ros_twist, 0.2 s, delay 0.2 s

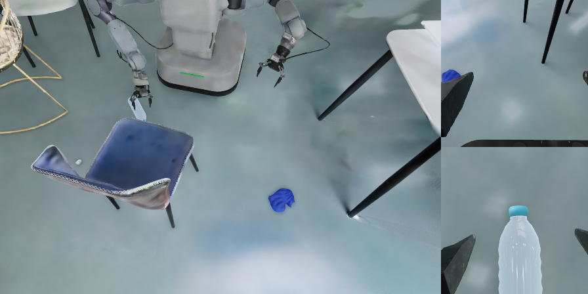R 314 -254 118, 50 13 -85, 65 -71 28, 99. L 304 451 530, 76 -32 -57, -39 -92 0, 101. Camera 1358 371 1610, -51 -5 -86, -19 98 6

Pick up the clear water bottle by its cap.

right_twist: {linear: {x: 0.067, y: 0.025, z: -0.130}, angular: {x: -0.15, y: 0.18, z: -0.13}}
right_gripper: {position: 0.058}
left_twist: {linear: {x: 0.000, y: 0.000, z: 0.000}, angular: {x: 0.00, y: 0.00, z: 0.00}}
left_gripper: {position: 0.101}
